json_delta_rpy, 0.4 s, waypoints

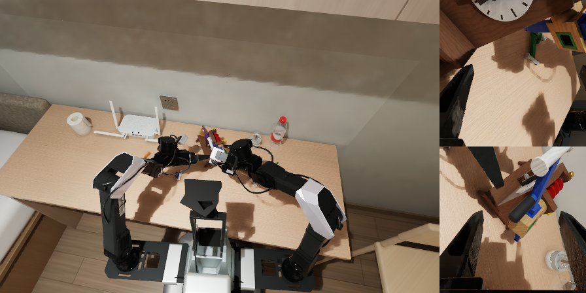R 337 -25 228, 60 55 -58, 79 -31 52, 65. L 379 56 137, 37 -85 -37, -39 -51 77, 93. Camera -130 -29 989, 56 2 -83, 5 -100 2

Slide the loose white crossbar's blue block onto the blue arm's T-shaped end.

{"right": {"position": {"x": -14.5, "y": -1.3, "z": -12.5}, "rotation": {"roll": 24.4, "pitch": 11.3, "yaw": -27.8}, "grip": 0.68}, "left": {"position": {"x": -20.5, "y": 29.1, "z": -46.8}, "rotation": {"roll": 11.0, "pitch": 37.3, "yaw": 22.0}}}
